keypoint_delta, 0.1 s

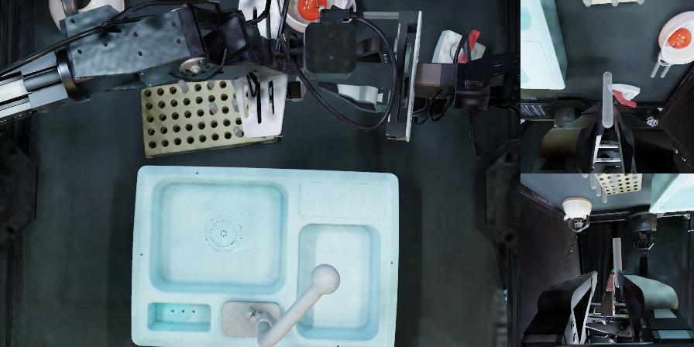R 86 636 149, -94 32 10, -13 -5 -99, 24. L 47 624 137, 51 86 2, -4 0 100, 8. Camera 875, 0 100 4, 100 0 0

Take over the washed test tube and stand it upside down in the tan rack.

R518487519529510554498487558 L498501500499501492498501509
